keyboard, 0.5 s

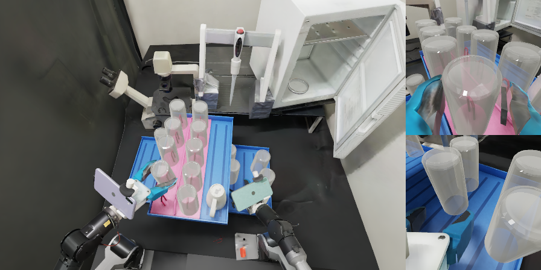R 132 940 365, -32 56 76, 92 -1 39, 79. L -142 705 322, 61 27 75, 78 -2 -62, 59. Camera 993, -1 83 56, 100 1 0

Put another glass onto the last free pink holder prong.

L> f3 j1 z14
